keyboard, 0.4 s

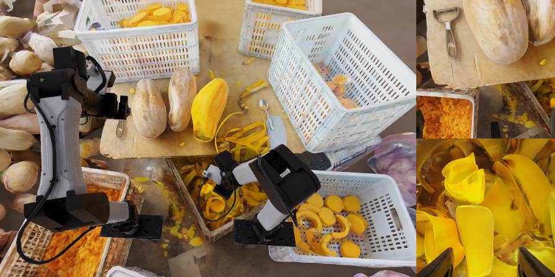R 66 905 298, -21 97 12, 49 0 87, 51. L -287 542 416, 4 90 44, 100 -1 -6, 98. Camera 1214, 1 86 51, 100 -1 0

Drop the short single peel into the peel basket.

R> a2 r75 w2
